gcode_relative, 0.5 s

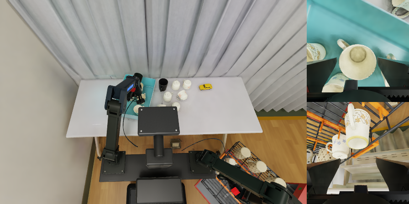R -60 -477 -62, 62 -16 -77, 26 97 0, 72. L 442 112 64, 5 -16 -99, -97 -23 -1, 80. Camera -84 23 993, 47 0 -88, 0 -100 0

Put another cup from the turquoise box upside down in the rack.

T1 G91 G1 X38.0 Y11.8 Z39.4 A11.3 B4.0 C0.6 S72.3
T2 G91 G1 X-0.1 Y0.2 Z0.2 A0.0 B0.1 C-0.1 S38.6
